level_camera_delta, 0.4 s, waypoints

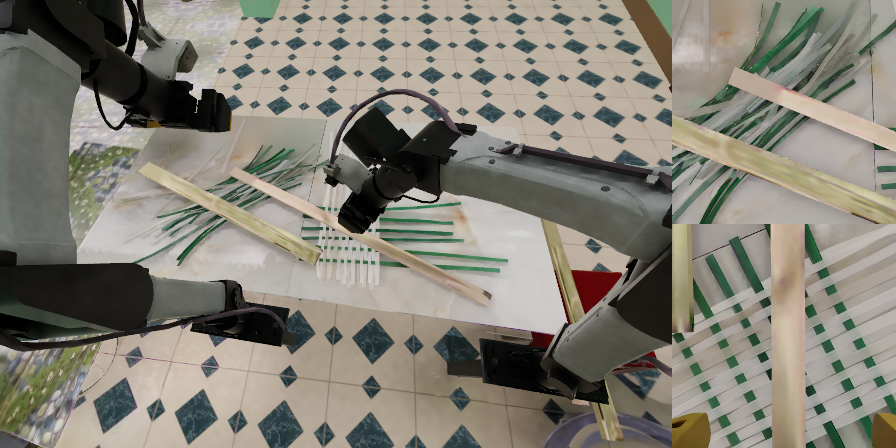R 8 477 298, -39 89 23, 51 0 86, 65. L -269 304 379, 5 87 49, 99 2 -14, 94. Camera 619, -6 88 48, 100 7 0

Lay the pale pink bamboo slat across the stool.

R482540511502500503501 L496526494496479499499
